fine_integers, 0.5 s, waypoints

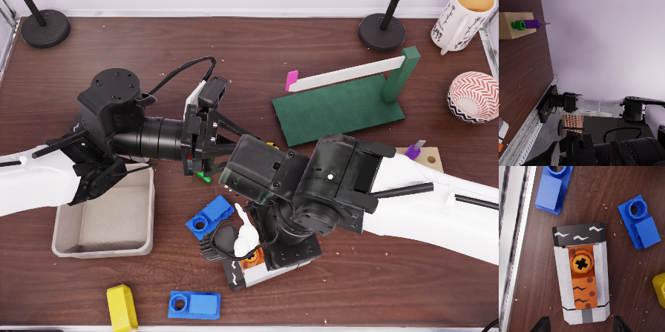R 151 -30 150, -1 21 -98, 96 29 5, 50. L 262 1 230, -7 -99 -9, -3 -9 100, 40. Camera 3 0 723, 43 0 -90, 0 -100 0
15133,-3025,15046,-17841,-24082,-2466,4985,26234,101,23020,16609,-777,-395,3996

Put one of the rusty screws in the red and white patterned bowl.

14931,-936,11964,-17022,-24459,-2601,5018,26228,102,23012,16611,-778,-396,4044
